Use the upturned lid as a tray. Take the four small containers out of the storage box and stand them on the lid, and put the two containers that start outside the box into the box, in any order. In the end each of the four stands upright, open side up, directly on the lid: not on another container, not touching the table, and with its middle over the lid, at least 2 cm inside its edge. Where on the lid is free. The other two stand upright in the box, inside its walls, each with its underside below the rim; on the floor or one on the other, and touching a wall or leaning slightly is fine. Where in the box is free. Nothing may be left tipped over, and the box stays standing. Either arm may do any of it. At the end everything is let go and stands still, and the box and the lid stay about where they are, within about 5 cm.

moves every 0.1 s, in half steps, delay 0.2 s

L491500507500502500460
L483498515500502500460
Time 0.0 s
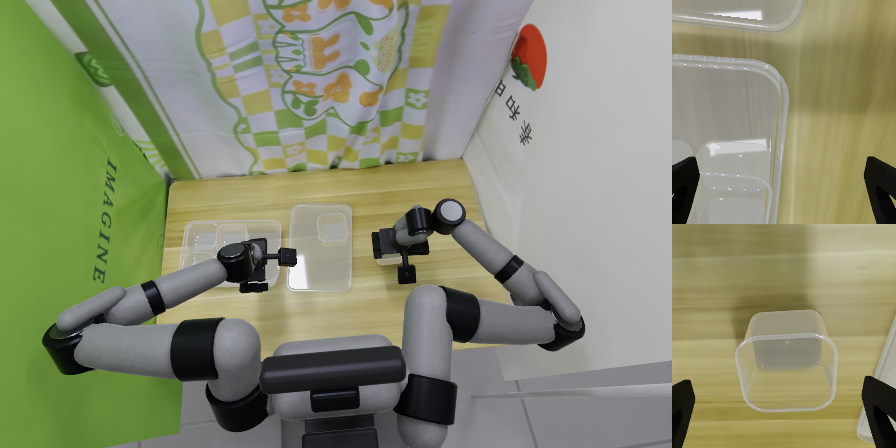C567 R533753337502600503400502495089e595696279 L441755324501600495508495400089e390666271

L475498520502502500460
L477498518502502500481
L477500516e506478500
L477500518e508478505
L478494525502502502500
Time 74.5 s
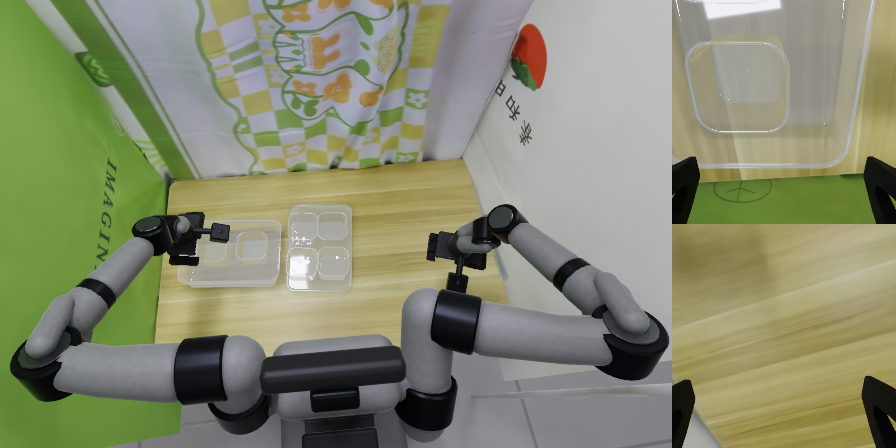C567 R565746328499600500402499522089e593647265 L401746340499600500500500400089e392652262

L504498502
L504498502
hold
hold
hold
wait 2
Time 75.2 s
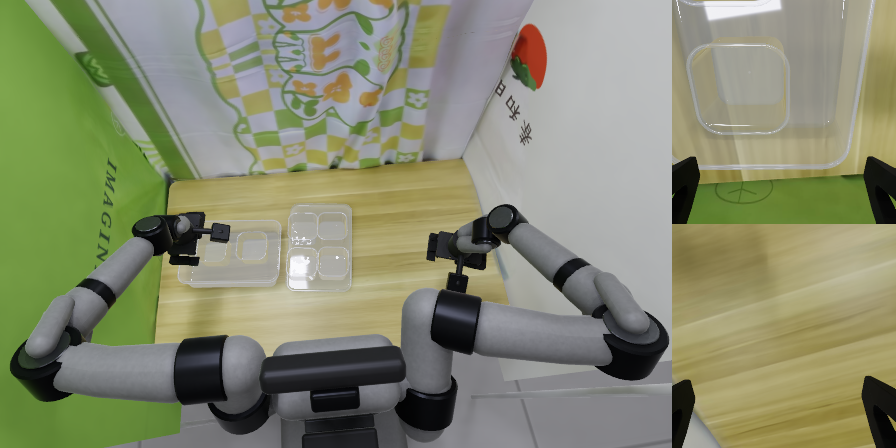C567 R565746328499600500402499522089e593647265 L402746340499600500499500400089e392652262

hold
hold
hold
hold
hold
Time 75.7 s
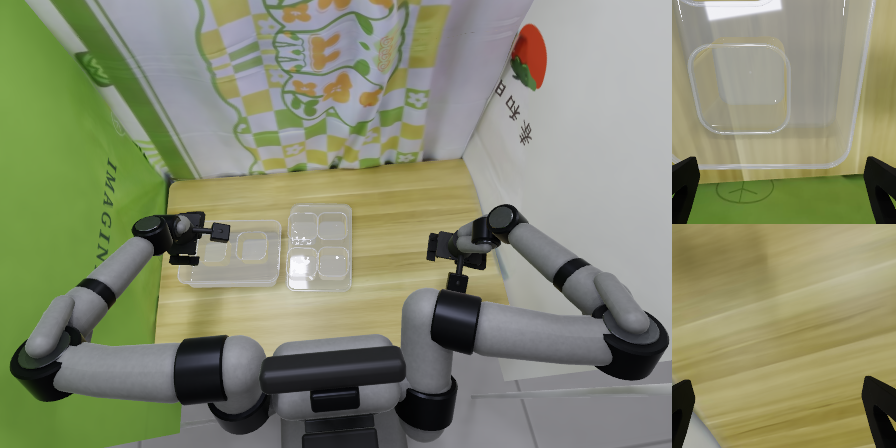C567 R565746328499600500402499522089e593647265 L402746341499600500499500400089e392652262

hold
hold
hold
hold
hold
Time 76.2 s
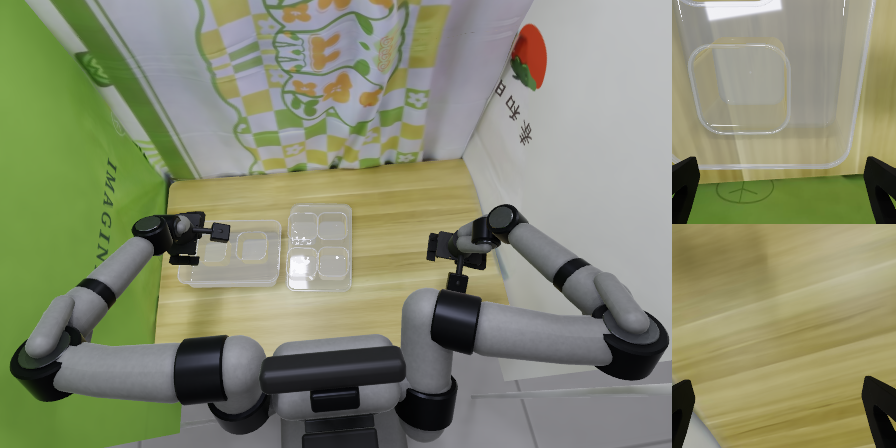C567 R565746328499600500402499522089e593647265 L402746341499600500499500400089e392652262

done
